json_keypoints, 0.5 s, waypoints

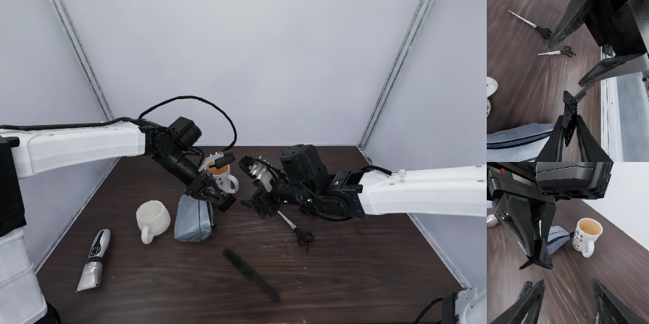R 294 -16 163, 49 68 -54, 85 -51 12, 64. L 281 69 157, -19 -70 -69, -88 -19 44, 15. Camera -87 6 578, 78 0 -63, 0 -100 0
{"right": {"points": [235.4, -97.8, 228.0, 258.5, 5.7, 157.9, 330.0, -37.4, 168.2]}, "left": {"points": [303.7, 153.5, 239.0, 265.8, 65.8, 164.3, 296.2, 72.5, 149.0]}}

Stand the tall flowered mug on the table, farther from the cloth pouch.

{"right": {"points": [354.4, -88.9, 196.4, 363.3, 16.7, 125.9, 437.7, -24.4, 124.9]}, "left": {"points": [291.1, 214.0, 258.4, 288.9, 142.3, 161.6, 308.8, 143.9, 162.1]}}
